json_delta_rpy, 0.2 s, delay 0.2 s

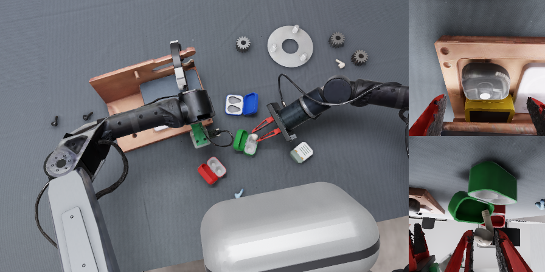R 373 -104 70, -17 78 -60, -96 -27 -7, 17. L 472 56 70, 26 3 -96, -11 99 0, 68. Camera 165 84 1024, 24 -5 -97, -21 -98 0

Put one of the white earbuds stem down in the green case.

{"right": {"position": {"x": -1.6, "y": 1.2, "z": -5.2}, "rotation": {"roll": -0.4, "pitch": -0.2, "yaw": -0.1}, "grip": 0.00}}
